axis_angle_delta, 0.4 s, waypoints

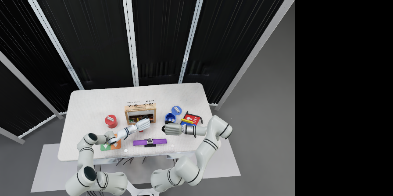R 349 -200 165, 52 12 -84, -19 98 3, 36, tips -17 94 113, -33 125 135, -29 87 77, -41 86 60, -60 81 54. L 462 -45 57, 64 -6 -76, -4 -100 4, 7, tips 14 97 103, 40 106 134, 36 84 80, 49 85 63, 64 81 53. Camera -121 -46 1233, 55 -2 -83, -6 -100 -1

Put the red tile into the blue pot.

right position: -0.1 2.2 0.0; rotation: 0.46 0.59 -0.66 17.7; gripper: 4.0; thumb: 0.0 0.0 0.0; index: 0.0 0.0 0.0; little: 0.0 0.0 0.0
left position: -1.4 0.1 0.5; rotation: 0.18 -0.97 0.14 0.1; gripper: 2.4; thumb: 0.2 -0.2 0.5; index: 0.1 0.5 0.3; little: 0.0 0.0 0.0
